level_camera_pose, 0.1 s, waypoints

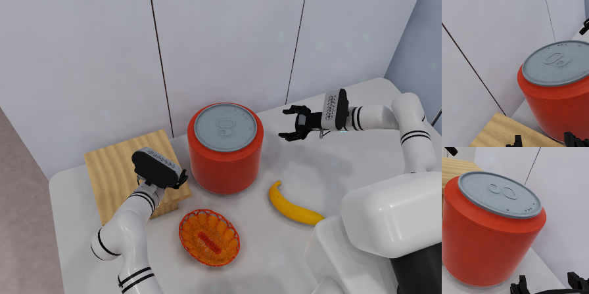R 175 844 718, -73 55 40, 21 -38 90, 62. L -127 811 554, 16 55 82, 85 35 -40, 62. Camera 998, 0 80 60, 100 0 0
R544711430427555540521462590062 L468703389516555582585535460062

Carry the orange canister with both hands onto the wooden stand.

R544710431425555537518464591062 L467702390514555583584537461062
